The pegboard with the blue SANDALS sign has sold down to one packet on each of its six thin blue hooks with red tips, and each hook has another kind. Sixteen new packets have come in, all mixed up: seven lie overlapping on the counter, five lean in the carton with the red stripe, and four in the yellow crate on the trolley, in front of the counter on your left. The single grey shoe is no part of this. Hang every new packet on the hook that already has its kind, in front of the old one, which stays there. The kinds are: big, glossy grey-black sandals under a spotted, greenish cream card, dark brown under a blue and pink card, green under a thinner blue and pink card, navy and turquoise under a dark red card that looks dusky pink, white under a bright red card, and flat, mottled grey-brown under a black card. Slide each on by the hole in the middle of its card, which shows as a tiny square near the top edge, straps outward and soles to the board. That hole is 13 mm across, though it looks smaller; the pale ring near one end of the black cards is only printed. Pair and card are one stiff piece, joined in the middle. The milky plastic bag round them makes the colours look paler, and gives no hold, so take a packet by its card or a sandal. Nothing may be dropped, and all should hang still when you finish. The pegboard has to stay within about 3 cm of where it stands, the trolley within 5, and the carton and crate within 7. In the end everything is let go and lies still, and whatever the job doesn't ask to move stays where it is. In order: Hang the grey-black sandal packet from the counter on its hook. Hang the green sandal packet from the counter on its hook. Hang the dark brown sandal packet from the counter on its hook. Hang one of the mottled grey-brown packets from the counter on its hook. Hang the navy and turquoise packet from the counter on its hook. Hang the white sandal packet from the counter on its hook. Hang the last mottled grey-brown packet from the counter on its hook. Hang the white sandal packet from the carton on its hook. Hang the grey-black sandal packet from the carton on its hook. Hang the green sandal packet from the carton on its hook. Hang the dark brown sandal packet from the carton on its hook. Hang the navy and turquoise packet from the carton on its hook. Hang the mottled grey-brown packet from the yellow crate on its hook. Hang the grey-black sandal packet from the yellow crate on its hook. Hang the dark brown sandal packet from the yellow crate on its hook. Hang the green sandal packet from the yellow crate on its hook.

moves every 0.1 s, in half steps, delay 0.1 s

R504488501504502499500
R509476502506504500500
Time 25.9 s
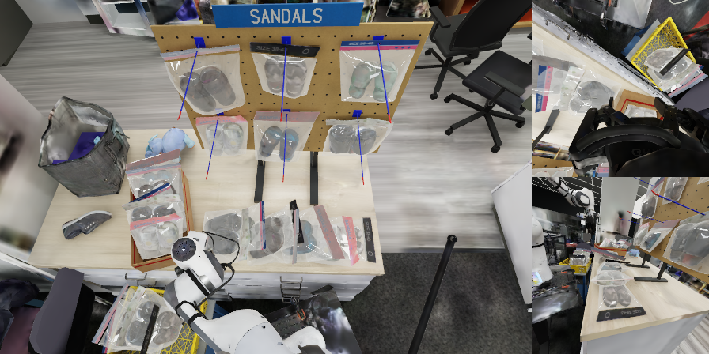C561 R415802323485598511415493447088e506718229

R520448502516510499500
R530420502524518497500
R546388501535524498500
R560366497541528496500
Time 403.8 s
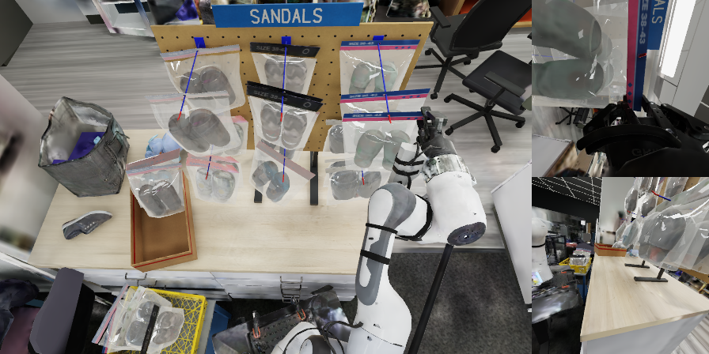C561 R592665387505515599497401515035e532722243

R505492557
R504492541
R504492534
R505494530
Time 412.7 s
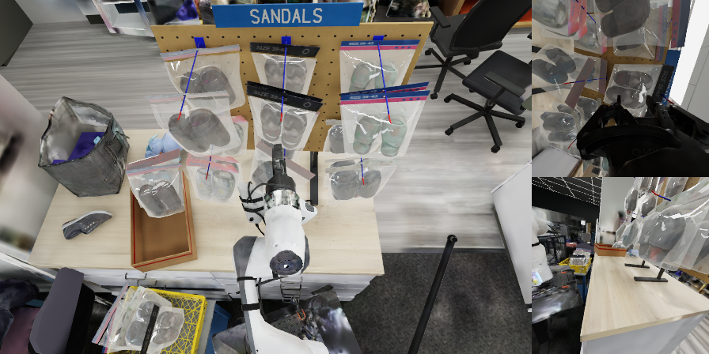C561 R496688374497527596492404527059e501725209

R460542506500508506500
R458542506502508506500
R446544508502508508500
R462536507502508508500
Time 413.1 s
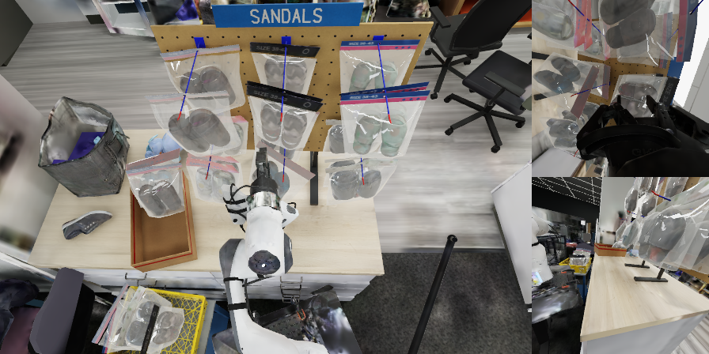C561 R485693376498528596492404528059e496725209

R461538508502508508500
R459536508502508508500
R448540509502510508500
R464532507504508507500
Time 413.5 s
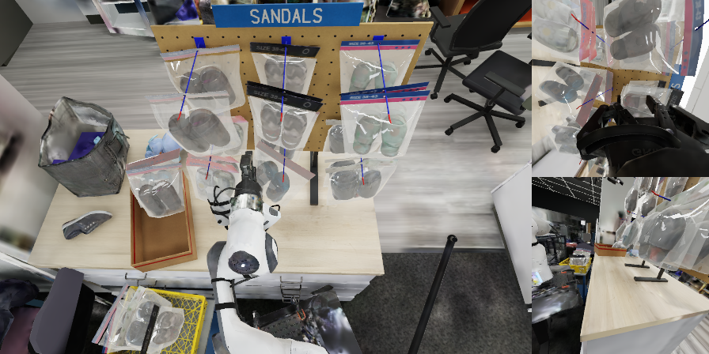C561 R475699377499529596493405529059e491725209

R462532507504508507500
R459532508504508507500
R448536507504508507500
R462528507504508507500
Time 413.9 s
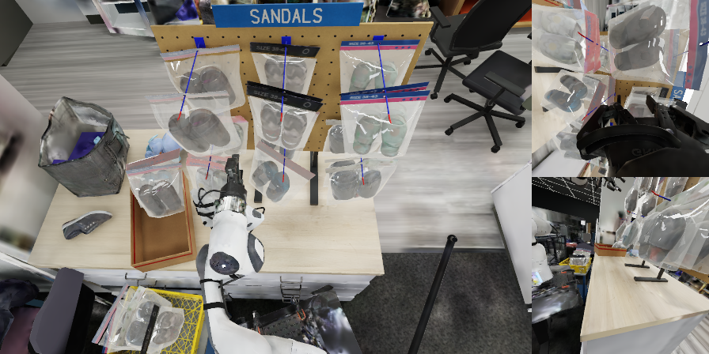C561 R464704378500529596493405529059e485726210

R461528508504508507500
R459528508504508507500
R449532511504506507500
R465524508506506507500
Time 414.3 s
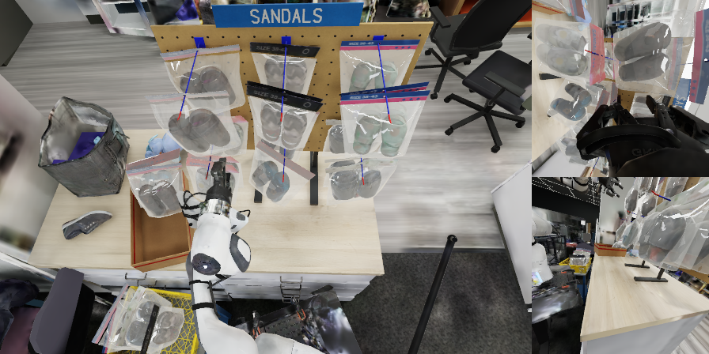C561 R453710378501530595494405530059e479727211

R462524511506506507500e454514506
R460524514507506508500
R448530516505506509500
R462520513505504509500
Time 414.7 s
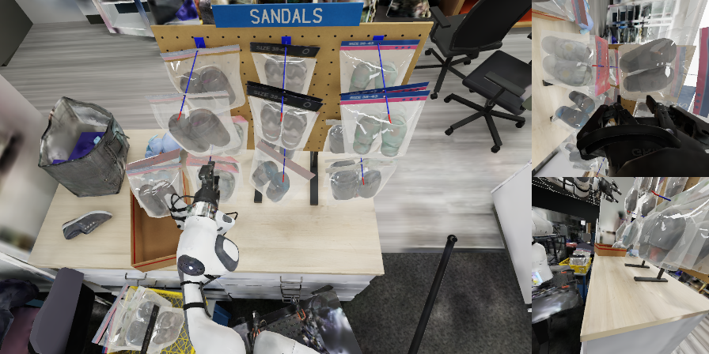C561 R443715380502530595494405530059e474729212

R460520514505504509500
R457520517507504508500
R446526521507502508500
R461518518506504507500
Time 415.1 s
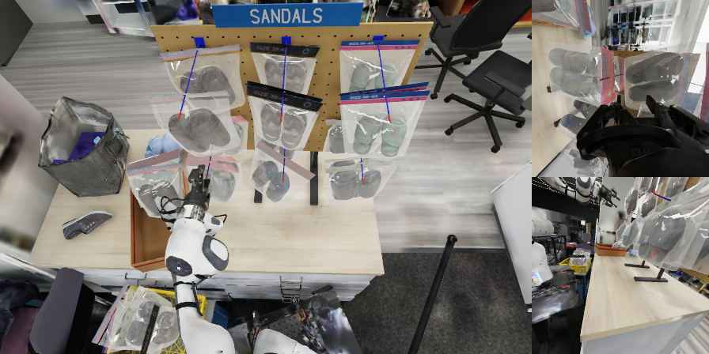C561 R434722381502530595494405530059e468730213

R462520520506504507500
R461522522506502507500
R449528526506502507500
R465518523505502509500
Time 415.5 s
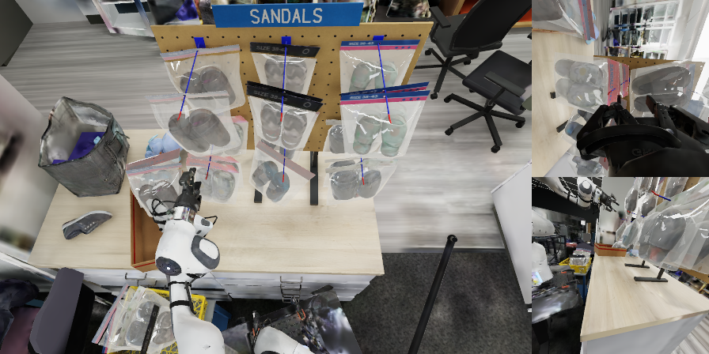C561 R425729383502531595493405531059e463732216

R464522525507502508500
R462524528507502508500
R453532531506500507500
R466520527506500507500
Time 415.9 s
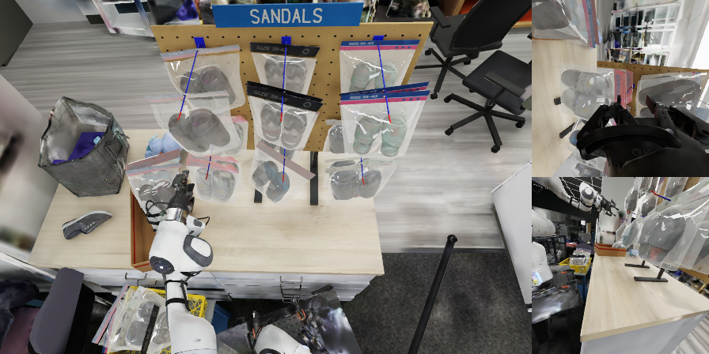C561 R417737385501531595493405531059e458734219

R466522531506500507500
R464524534507500508500
R455534539507500508500e448530534
R468520533509502508500e454528526
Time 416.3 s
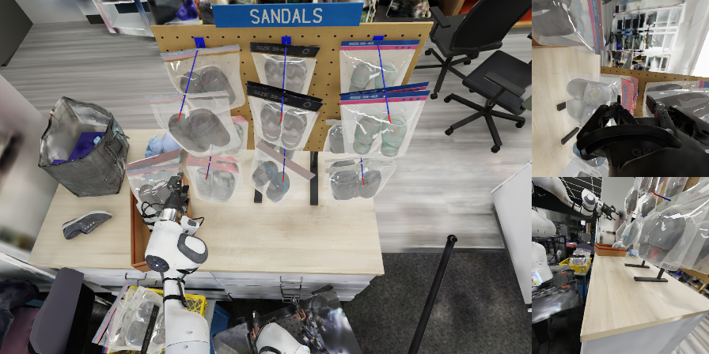C561 R409745388499532595492406532059e454736222

R469524534509502508500
R465524538509502508500
R458534542509500508500
R469520536509500508500
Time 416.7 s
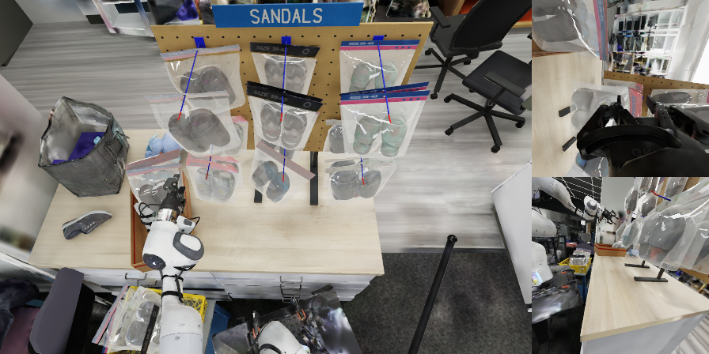C561 R403754392499532595491406532059e448739227

R468522541509500510500
R467524543509500510500
R458532548509500510500
R468518541509500510500
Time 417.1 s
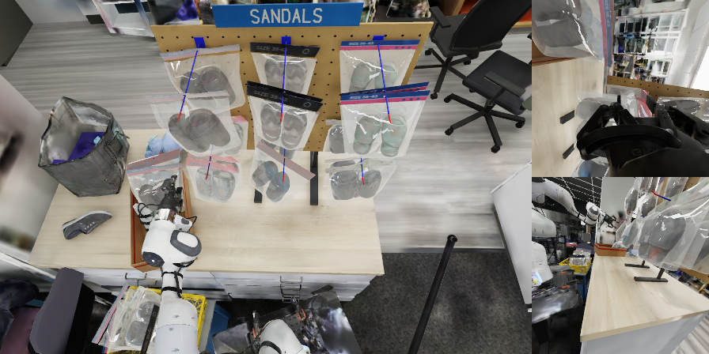C561 R397763396498532595490406532059e443742232

R468520545510500512500
R464522548512500511500
R458532554512500511500e447564547
R468518547512500511500
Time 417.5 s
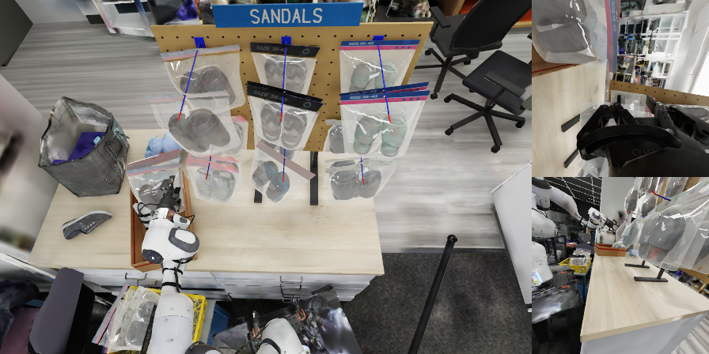C561 R392772401497532595490406532059e438747237

R467520550514500511500
R464522553514500511500
R457528557514500512500
R464514548512500513500
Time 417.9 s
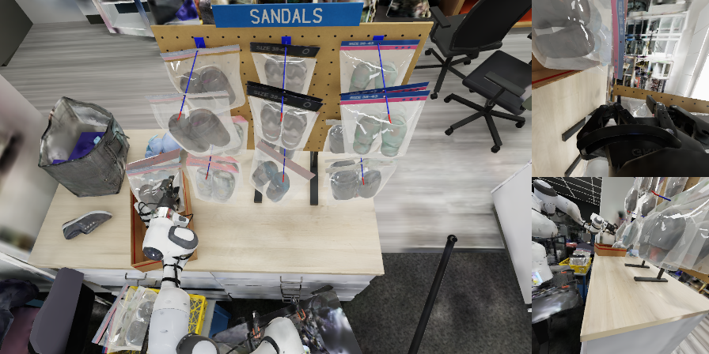C561 R387781406497531595491405531059e432754243

R464516553514498512500
R460518556514498512500
R457522559514498512500
R461512551514498512500
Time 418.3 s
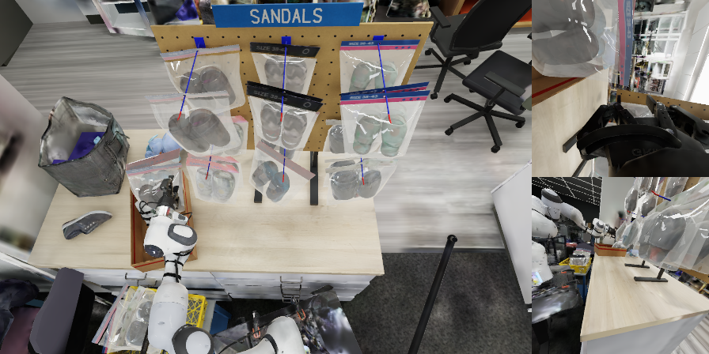C561 R383790412497529596492405529059e428762249

R462508549514496512500
R465500542514496511500
R467494537512496511500e483562534
R468488533512496511500e486556529
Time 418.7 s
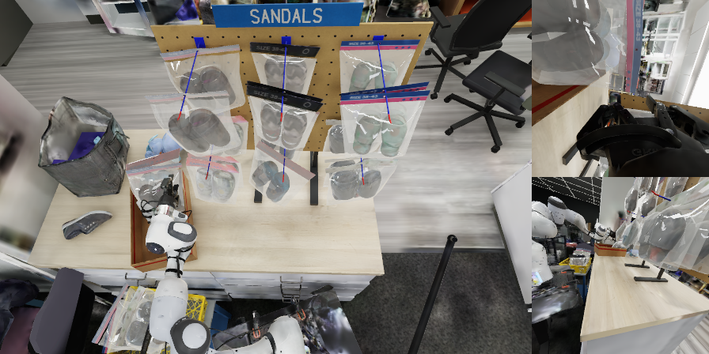C561 R379797418497527596492404527059e424770255

R471484528511496509500
R473480523511496507500
R479476521511496507500
R481474520509496508500
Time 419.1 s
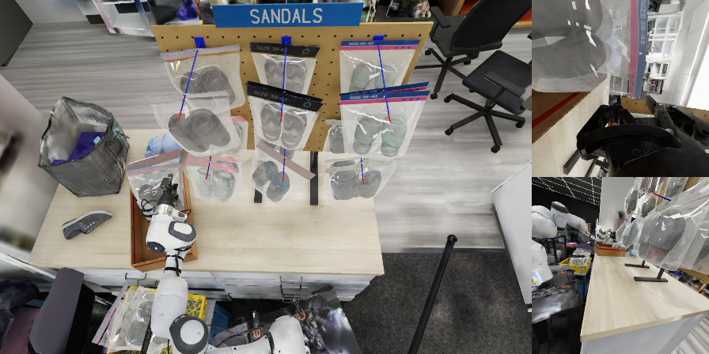C561 R377801421496525597494403525059e423777257

R481474520509496510500
R481474520507496510500
R482472516507496510500
R483468513507496510500
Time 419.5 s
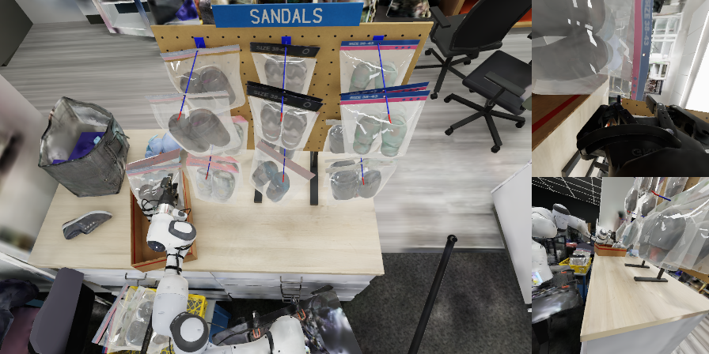C561 R376803423496525597493403524059e422779259

R486464508507498510500
R485460507508498512500
R487460506508498512500
R489460505507498510500
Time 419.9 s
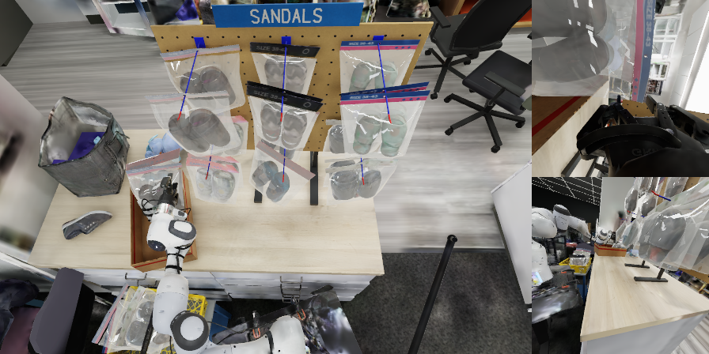C561 R375804424496525597493403524059e422780260

R492462507507498508500
R495470506506498505500
R499482504
R501494502
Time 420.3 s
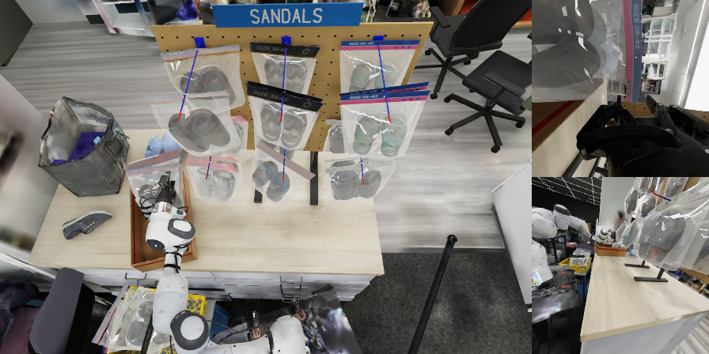C561 R374799424494522597497403522059e423780261

hold
hold
hold
hold
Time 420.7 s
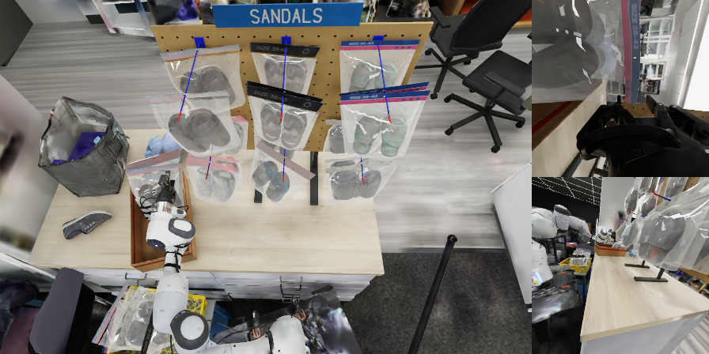C561 R374799425494522597497402521059e423780261

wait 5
R500502508
R499502517496498499500
R498506540494498500500
R495510560491496498500
R493512554491496498500
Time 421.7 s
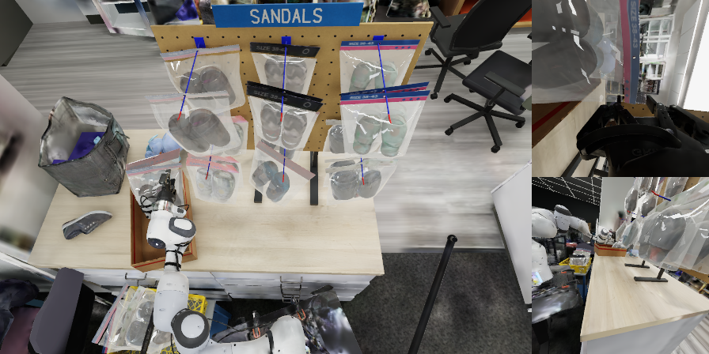C561 R374799427494521597497402521059e423781263

R492512557491496497500
R488510550491496497500
R484510544490496495500
R484506532492496494500
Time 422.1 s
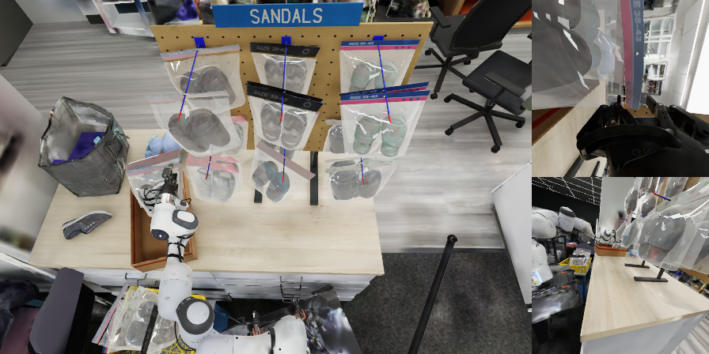C561 R375801435493523597498403523059e425781272

R485504527492496494500
R487504525493498496500
R488504522494498495500
R490504522494498495500
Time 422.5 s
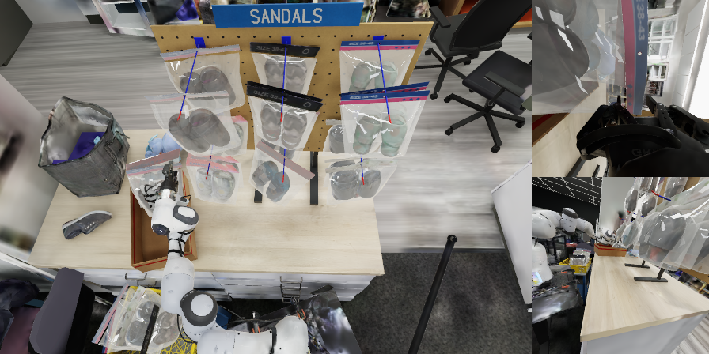C561 R374802439492524597498403524059e427782277

R491504519496498493500
R492506521496498493500
R492506521496500493500
R493506517496500495500
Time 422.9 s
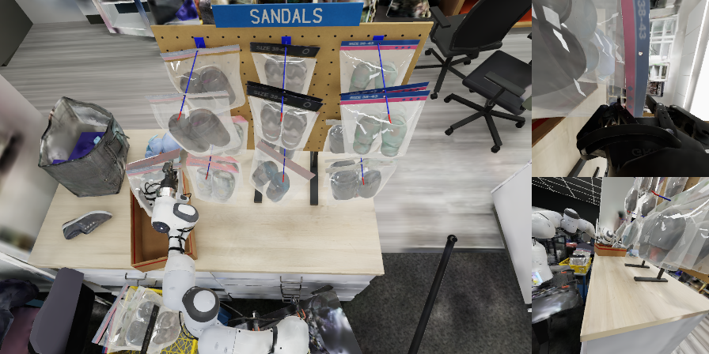C561 R374802441491524597498403524059e428783280

R491502513496498495460
R492500509496498495460
R493500506496500495460
R495498504496500495460
